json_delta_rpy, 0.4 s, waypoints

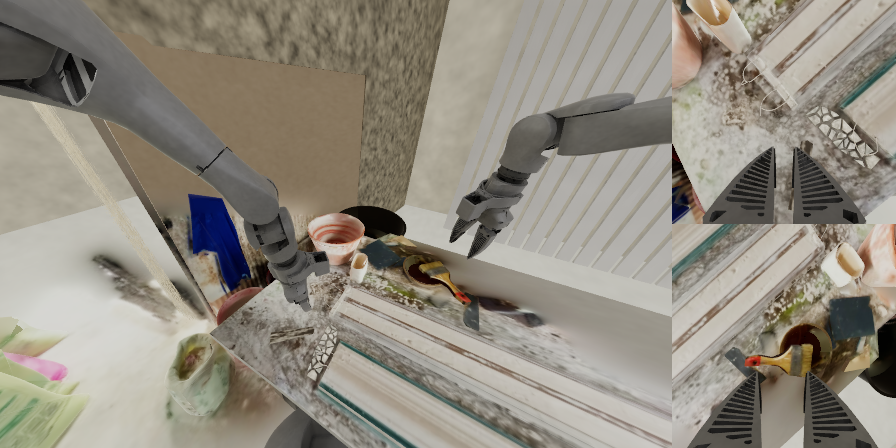R 510 -370 255, 17 0 -99, 93 34 16, 60. L 420 113 97, 17 -11 -98, -93 -33 -13, 24. Base. Camera 45 26 638, 84 -1 -54, 0 -100 1

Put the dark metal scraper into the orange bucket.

{"right": {"position": {"x": 0.0, "y": 0.0, "z": 0.1}}, "left": {"position": {"x": -13.6, "y": 4.5, "z": -27.3}, "rotation": {"roll": 2.6, "pitch": 4.3, "yaw": -3.0}, "grip": 0.27}, "base": {"forward": -0.1, "left": 0.1, "turn_left": 0.0}}
